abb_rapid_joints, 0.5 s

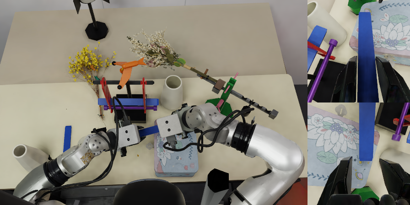R joints -109 -72 89 -24 44 32 44, 287 -71 146, 25 34 -91, 92 22 33, 33. L joints -48 65 -34 -35 -43 42 -23, 273 23 126, 38 -75 -54, -92 -22 -33, 21. Camera -9 -3 864, 46 -2 -89, -5 -100 -1
T_ROB_R: MoveAbsJ [-108.7,-72.3,89.1,-23.9,43.5,31.8,44.3], vmax, fine, tool0;
T_ROB_R: g_MoveTo 33.0;
T_ROB_L: MoveAbsJ [-48.4,65.2,-34.5,-35.1,-42.6,41.6,-22.6], vmax, fine, tool0;
T_ROB_L: g_MoveTo 21.2;

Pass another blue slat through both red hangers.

T_ROB_R: MoveAbsJ [-105.5,-67.7,90.7,-21.2,42.2,31.8,40.3], vmax, fine, tool0;
T_ROB_R: g_MoveTo 33.2;
T_ROB_L: g_MoveTo 0.0;
